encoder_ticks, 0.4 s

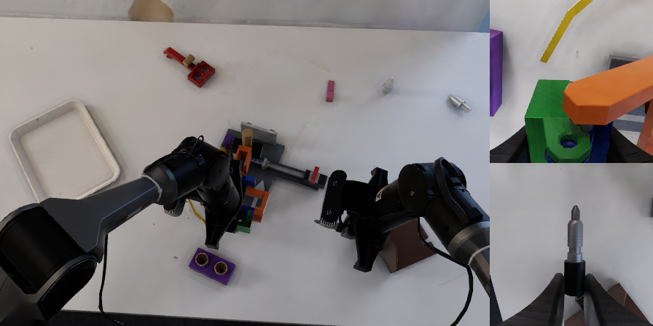R joints 13 80 -53 16 62 -67, 228 -164 151, 4 25 -97, 98 -22 -2, 14. L joints -42 108 -70 -13 53 -111, 264 40 69, -5 -17 -98, 98 -19 -2, 40. Camera -1 -14 873, 43 4 -90, 6 -100 -2
2192,2963,1442,2227,2753,1285,14,1575,3277,1249,1901,2646,784,40

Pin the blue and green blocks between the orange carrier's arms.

2192,2963,1442,2227,2753,1285,0,1582,3293,1231,1903,2648,794,0
